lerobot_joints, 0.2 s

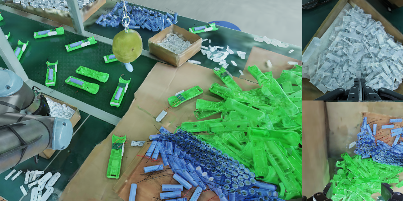R joints 46 -128 110 -94 -71 -42, 369 -288 417, 48 -2 -88, -2 100 -3, 87. L joints 109 -82 128 -152 -87 72, 426 533 67, 24 13 -96, 76 60 27, 6. Camera 160 -10 773, 57 28 -77, 45 -89 0
{"right_j1.pos": 45.6, "right_j2.pos": -127.8, "right_j3.pos": 109.9, "right_j4.pos": -94.4, "right_j5.pos": -71.3, "right_j6.pos": -42.1, "right_grip.pos": 100, "left_j1.pos": 109.1, "left_j2.pos": -81.9, "left_j3.pos": 127.8, "left_j4.pos": -151.8, "left_j5.pos": -87.4, "left_j6.pos": 71.8, "left_grip.pos": 7}

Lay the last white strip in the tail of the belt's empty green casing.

{"right_j1.pos": 45.6, "right_j2.pos": -127.8, "right_j3.pos": 109.9, "right_j4.pos": -94.4, "right_j5.pos": -71.3, "right_j6.pos": -42.1, "right_grip.pos": 100, "left_j1.pos": 109.1, "left_j2.pos": -84.6, "left_j3.pos": 126.8, "left_j4.pos": -148.2, "left_j5.pos": -87.3, "left_j6.pos": 71.7, "left_grip.pos": 0}
